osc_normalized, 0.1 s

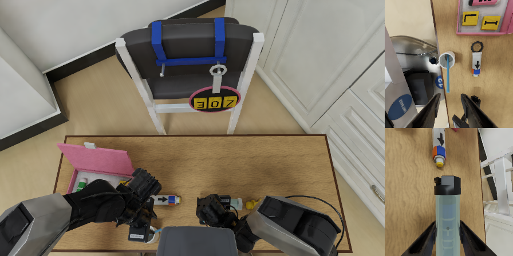R 285 -65 384, 52 7 -85, 86 -3 52, 32. L 210 127 497, -12 -27 -96, 99 -6 -11, 35. Camera 160 -1 1276, 41 3 -91, 2 -100 -2

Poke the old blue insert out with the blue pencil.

[0.000, 0.000, 0.000, 0.000, 0.000, 0.000, 0.66, -0.007, -0.002, -0.015, 0.002, 0.008, -0.001, 0.27]
